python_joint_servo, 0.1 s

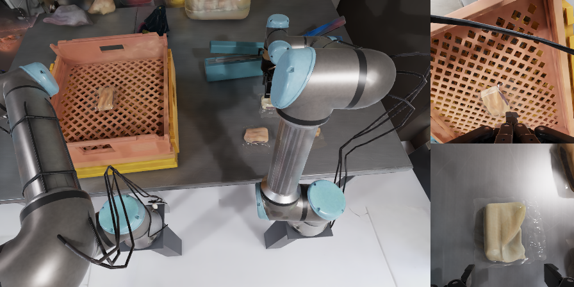R joints 84 -72 103 -112 -90 -91, 534 -230 82, -17 2 -98, -98 9 17, 87. L joints 118 -112 114 -114 -111 42, 353 533 348, 47 -16 -87, 31 95 0, 0. Camera -189 21 942, 48 -1 -88, -6 -100 -2
right.servo_j([1.462, -1.249, 1.797, -1.949, -1.572, -1.586])
right.gripper.move(0.087)
left.servo_j([2.052, -1.955, 1.992, -1.991, -1.939, 0.732])
left.gripper.move(0.000)

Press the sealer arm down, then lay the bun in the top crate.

right.servo_j([1.426, -1.238, 1.818, -1.983, -1.579, -1.630])
right.gripper.move(0.088)
